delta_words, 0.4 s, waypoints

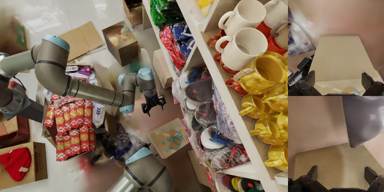R 65 1411 65, 39 75 54, -52 -31 80, 88. L 75 1168 276, 23 85 -48, 90 0 43, 88. Camera 1087, 0 95 31, 100 0 0

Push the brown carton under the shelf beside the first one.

R right 11 down 1 away 11 cw 1 L tipaway 0
